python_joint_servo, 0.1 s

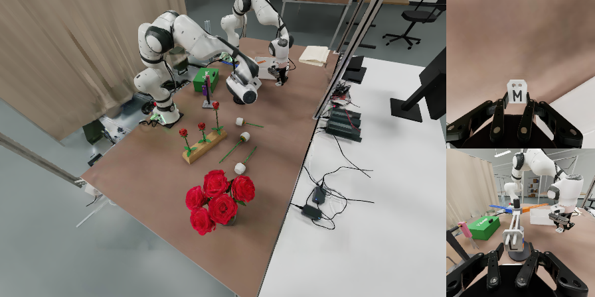R joints -5 23 17 -112 57 98 -134, 467 -199 240, -44 81 -39, 88 47 -1, 64. L joints -36 40 6 -94 17 131 76, 614 236 55, 10 24 -97, -89 46 2, 44. Camera 871 -1132 882, -33 50 -80, 86 50 -5
right.servo_j([-0.089, 0.408, 0.293, -1.951, 0.990, 1.711, -2.333])
right.gripper.move(0.064)
left.servo_j([-0.634, 0.696, 0.099, -1.644, 0.291, 2.294, 1.323])
left.gripper.move(0.044)

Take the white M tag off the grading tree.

right.servo_j([-0.087, 0.364, 0.294, -1.999, 0.998, 1.740, -2.333])
left.servo_j([-0.642, 0.746, 0.118, -1.647, 0.321, 2.358, 1.298])
left.gripper.move(0.004)
